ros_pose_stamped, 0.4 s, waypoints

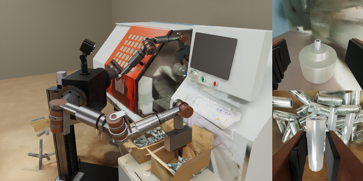R 730 -318 124, 6 2 -100, 70 71 6, 18. L 695 753 377, 20 41 -89, -66 -61 -43, 58. Base. Head 16 28. Camera 758 -1309 832, -23 91 -34, 97 25 0
right_pose: {position: {x: 0.7305, y: -0.3185, z: 0.1242}, orientation: {x: 0.379, y: 0.925, z: 0.022, w: 0.023}}
right_gripper: {position: 0.0182}
left_pose: {position: {x: 0.6945, y: 0.7535, z: 0.3765}, orientation: {x: -0.898, y: 0.370, z: -0.013, w: 0.236}}
left_gripper: {position: 0.0582}
base: {forward: 0.0000, left: 0.0000, turn_left: 0.000}
head: {pan: 0.280, tilt: 0.488}

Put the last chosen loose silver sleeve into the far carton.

right_pose: {position: {x: 0.7292, y: -0.3198, z: 0.0629}, orientation: {x: 0.379, y: 0.925, z: 0.019, w: 0.021}}
right_gripper: {position: 0.0000}
left_pose: {position: {x: 0.6944, y: 0.7535, z: 0.3762}, orientation: {x: -0.898, y: 0.370, z: -0.013, w: 0.235}}
left_gripper: {position: 0.0578}
base: {forward: -0.0001, left: 0.0000, turn_left: 0.000}
